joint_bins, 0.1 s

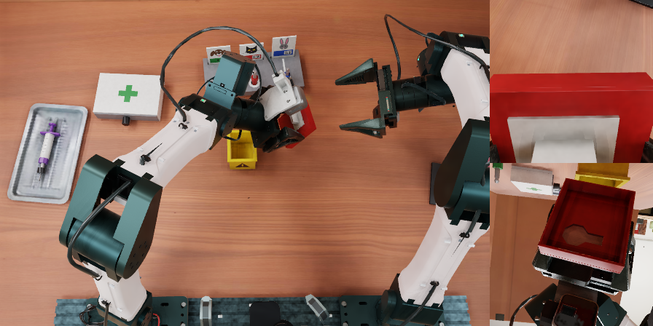R joints -9 124 99 -91 -68 58, 377 -154 179, -1 94 -33, -100 -3 -8, 90. L joints -28 110 73 -15 43 33, 361 -63 127, 9 -82 -57, -97 -19 12, 68. Camera 22 29 897, 32 1 -95, -1 -100 -1

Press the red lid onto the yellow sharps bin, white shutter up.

128 129 129 126 128 127 241 127 122 128 113 113 103 149
